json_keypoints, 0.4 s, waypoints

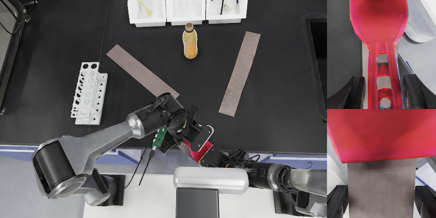R 70 -82 2, 13 19 -97, 80 -60 -1, 64. L 161 40 105, -3 -7 -100, -81 59 -2, 35. Camera -20 -9 834, 34 14 -93, 4 -99 -14
{"right": {"points": [54.7, -105.1, 118.3, 36.8, -56.7, 2.0, 104.2, -107.6, 1.1]}, "left": {"points": [164.4, 49.1, 224.7, 138.4, 56.7, 104.6, 183.1, 24.0, 105.6]}}

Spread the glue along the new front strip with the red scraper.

{"right": {"points": [55.2, -104.9, 119.1, 53.1, -69.5, 2.3, 88.4, -96.1, 2.0]}, "left": {"points": [166.0, 46.5, 207.4, 157.7, 51.4, 87.4, 173.6, 39.3, 87.4]}}
